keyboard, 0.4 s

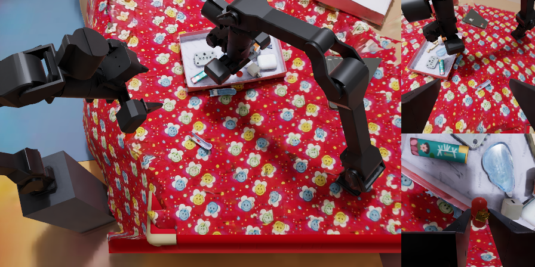R 81 851 509, 0 100 0, 73 0 68, 17. L -116 649 348, 70 66 28, 38 -2 -93, 86. Camera 934, -2 94 35, 100 2 0

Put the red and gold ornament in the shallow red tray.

R> d7 f3 w10 e3 x17
